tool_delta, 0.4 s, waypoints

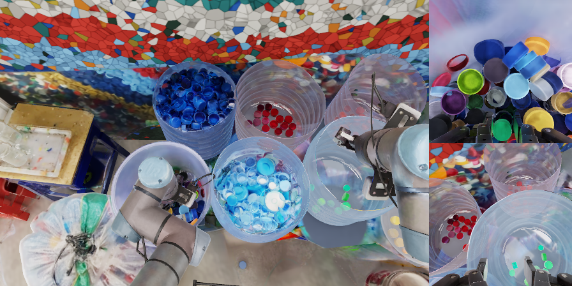R 333 626 246, 12 92 38, 85 10 -52, 50. L -138 930 183, 0 100 -1, -44 -1 -90, 29. Camera 1005, 0 92 38, 100 0 0

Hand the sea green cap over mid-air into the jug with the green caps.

R483474489505483507501 L497499500500500500471
